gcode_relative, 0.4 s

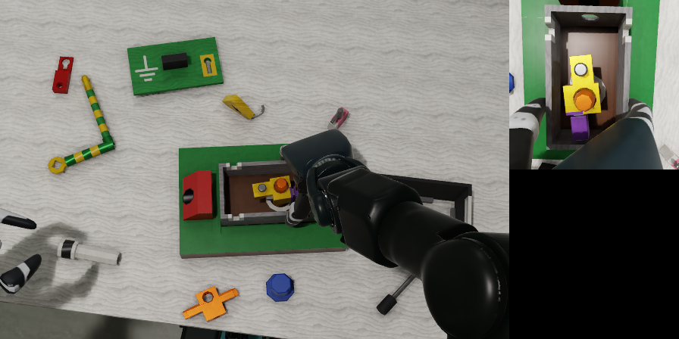R 506 -9 71, -7 23 -97, 98 20 -2, 82, tips -3 37 201, 3 132 199, -12 80 139, -35 88 135, -57 99 133. L 344 282 223, 33 -90 -30, 85 42 -33, 40, tips -16 76 182, -7 168 173, 5 111 123, 28 117 119, 51 127 115. Camera 196 -3 1006, 33 5 -94, 14 -99 0

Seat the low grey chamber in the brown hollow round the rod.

T1 G91 G1 X-4.6 Y-4.0 Z-7.5 A0.4 B-0.4 C-0.4 S37.7
T2 G91 G1 X0.0 Y0.0 Z0.0 A0.0 B0.0 C0.0 S45.4
